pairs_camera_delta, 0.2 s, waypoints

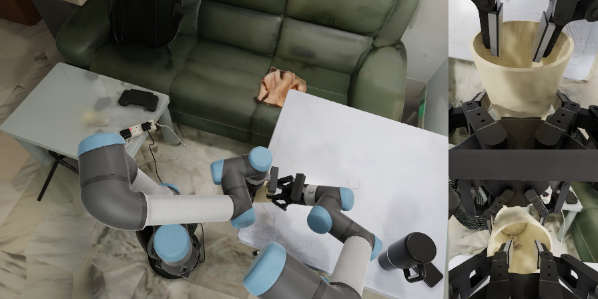R 171 156 1294, -79 -2 62, 32 -87 38, 29. L 99 160 1323, -6 47 88, -17 87 -47, 79. Camera 1645, 0 -47 -88

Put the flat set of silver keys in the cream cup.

R: position x=+16 y=-3 z=-7 rotation rx=+0.1 ry=+0.1 rz=+0.0 | L: position x=+0 y=+0 z=+0 grip=-31
